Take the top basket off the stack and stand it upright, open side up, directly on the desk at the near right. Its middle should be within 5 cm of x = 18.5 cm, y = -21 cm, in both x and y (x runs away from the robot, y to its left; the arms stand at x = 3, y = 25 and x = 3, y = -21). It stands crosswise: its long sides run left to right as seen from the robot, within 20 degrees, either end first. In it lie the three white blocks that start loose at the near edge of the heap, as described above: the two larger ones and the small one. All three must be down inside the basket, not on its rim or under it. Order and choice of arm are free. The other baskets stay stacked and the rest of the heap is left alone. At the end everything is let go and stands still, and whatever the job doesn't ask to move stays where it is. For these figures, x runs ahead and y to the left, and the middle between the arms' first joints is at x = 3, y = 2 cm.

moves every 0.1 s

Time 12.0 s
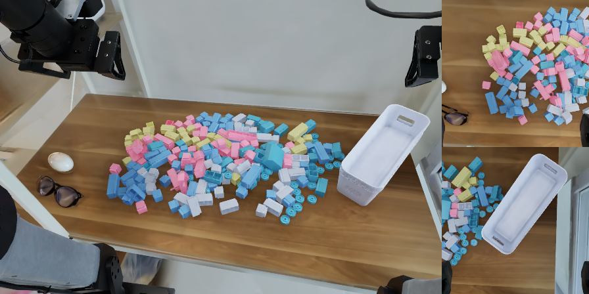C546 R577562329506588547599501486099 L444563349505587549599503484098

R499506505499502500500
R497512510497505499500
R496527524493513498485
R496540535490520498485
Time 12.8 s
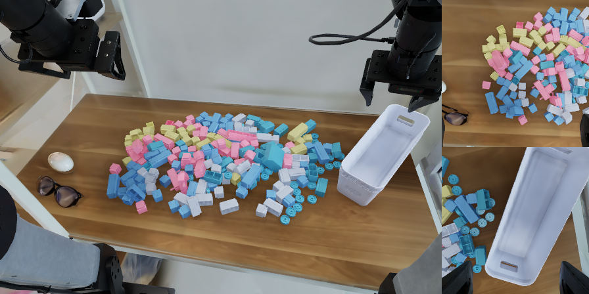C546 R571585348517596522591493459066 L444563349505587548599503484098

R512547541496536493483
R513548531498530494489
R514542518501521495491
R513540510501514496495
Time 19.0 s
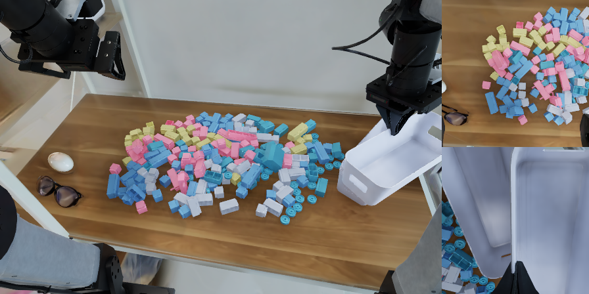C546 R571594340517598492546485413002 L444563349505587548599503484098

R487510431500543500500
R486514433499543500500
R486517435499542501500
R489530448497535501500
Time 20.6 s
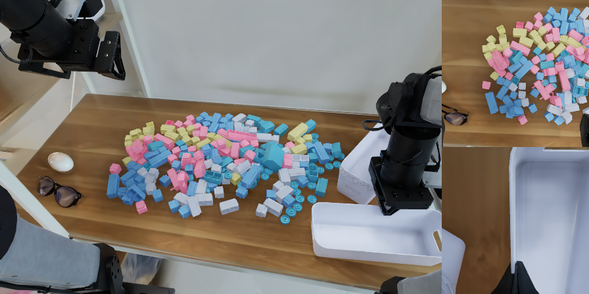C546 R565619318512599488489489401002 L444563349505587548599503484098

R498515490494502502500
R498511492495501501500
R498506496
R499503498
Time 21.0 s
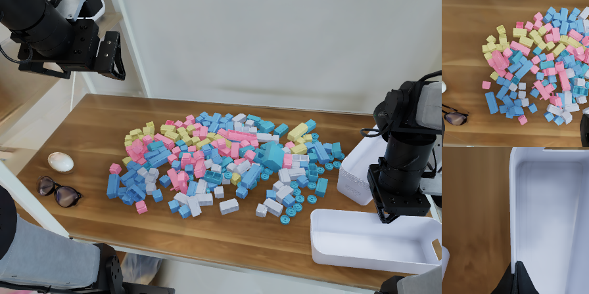C546 R564622316510598483487485402002 L444563349505587548599503484098

hold
hold
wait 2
R500500500500500500534
R500500500500500500534
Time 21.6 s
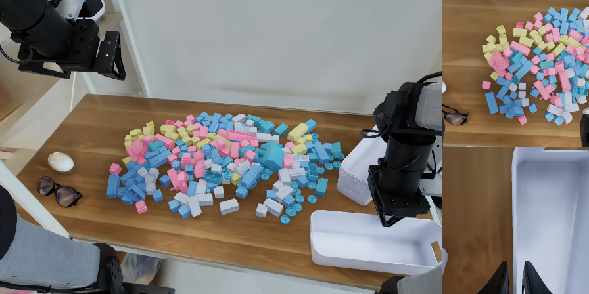C546 R564622316510598483487484402023 L444563349505587548599503484098

R500492502505500499521
R500484504510499498500
R493469508518496497500
R485457511525492496500
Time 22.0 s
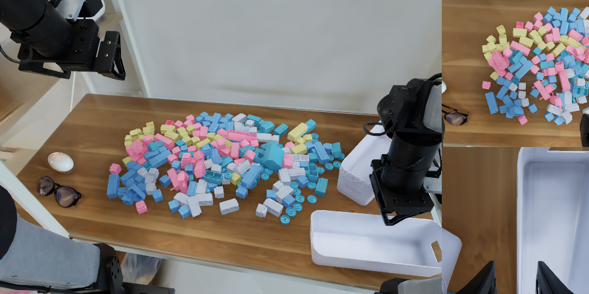C546 R563617317513599496489497401032 L444563349505587548599503484098

R466465511519487498500
R452478508510484499500
R439492509501487501500
R434494513500492503500
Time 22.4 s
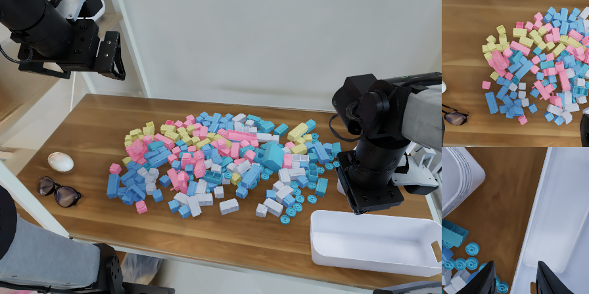C546 R546612318512599508510506401032 L444563349505587548599503484098

R429494519501496505500
R425494521502497507500
R423494522502495509500
R421494523502493509500
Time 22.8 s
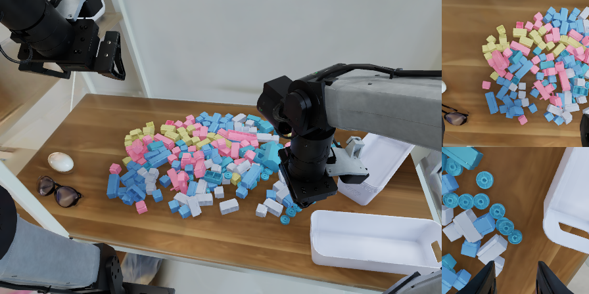C546 R522613322507600506520505402032 L444563349505587548599503484098

R420495522501491509500
R419497521500490509500
R430508517499491508500
R441519513498492507500
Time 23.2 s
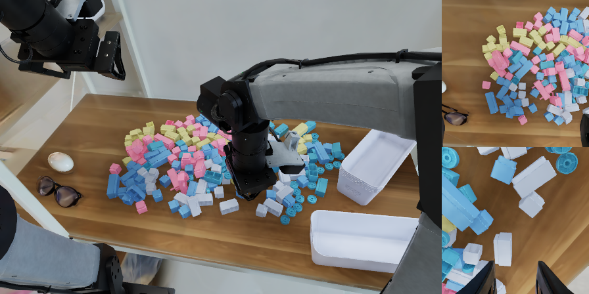C546 R499617328500600505531505405032 L444563349505587548599503484098

R460521508499495505500
R472517507501497504500
R483504505502499504500
R490498503
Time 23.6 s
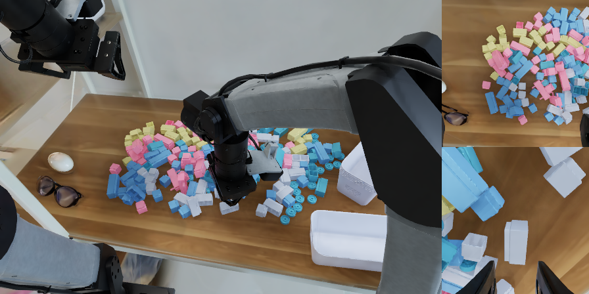C546 R492623330497600504534505406032 L444563349505587548599503484098

R493496501
R493496501
R493496501
R493496501
R494496502
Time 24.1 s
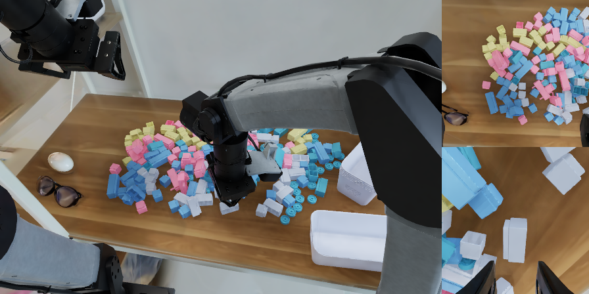C546 R491623329496600504534505406032 L444563349505587548599503484098

R495496503
R496497503
R497498502
hold
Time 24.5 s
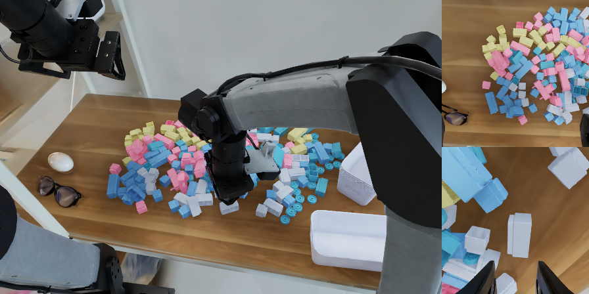C546 R490622330495600505534506406032 L444563349505587548599503484098

hold
hold
hold
R501507501499500498500
R502515501498500496500
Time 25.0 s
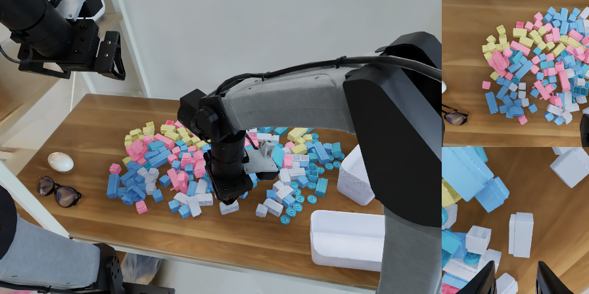C546 R490623330496600504534505406032 L444563349505587548599503484098

R503522501497501495500
R503525500497501495500
R503522501498501495500
R503520500498500496500
